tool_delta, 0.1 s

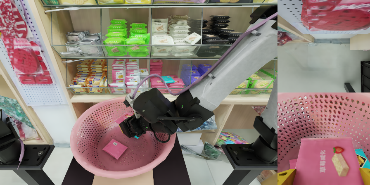R -33 356 350, -61 53 59, 69 -1 73, 56. L -577 108 518, -1 88 48, 100 1 1, 94. Camera 415, 0 56 83, 100 1 0

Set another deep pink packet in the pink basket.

R467450546515486491498 L500500500
